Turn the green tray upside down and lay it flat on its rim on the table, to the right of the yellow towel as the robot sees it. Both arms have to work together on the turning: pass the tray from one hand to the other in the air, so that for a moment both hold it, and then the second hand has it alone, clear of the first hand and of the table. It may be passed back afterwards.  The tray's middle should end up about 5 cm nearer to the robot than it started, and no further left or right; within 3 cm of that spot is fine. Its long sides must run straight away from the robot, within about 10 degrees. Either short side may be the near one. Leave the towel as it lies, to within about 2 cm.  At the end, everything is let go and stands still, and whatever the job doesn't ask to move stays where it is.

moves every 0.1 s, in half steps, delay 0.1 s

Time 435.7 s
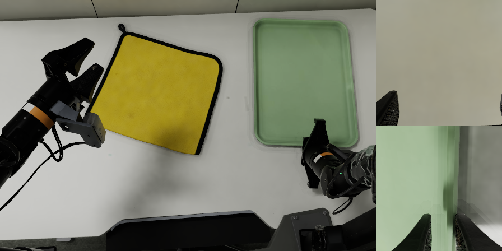C573 R572741315502584554497554416018 L456664337556512582500599485072

R502496504
R502496504
hold
hold
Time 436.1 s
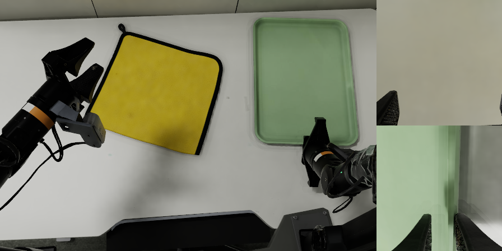C573 R572741316502583555497555417018 L456664337556512582500599485072

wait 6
R499504492
R499506486496500498500
R499510488
R499512486
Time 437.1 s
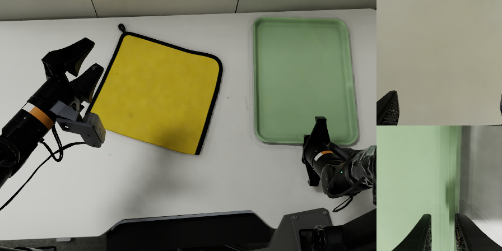C573 R572740316502583555497555417018 L456664337556512582500599485072

R499514488
R497514490
R497514492
R497514492
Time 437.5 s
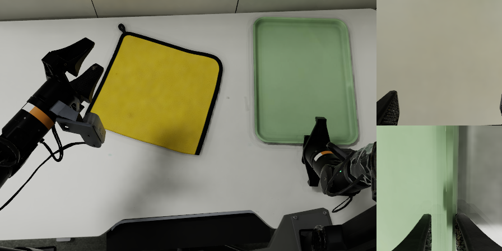C573 R573741316503583555496555417018 L456664337556512582500599485072

R498514494
R498512496
R498512498
R498510500
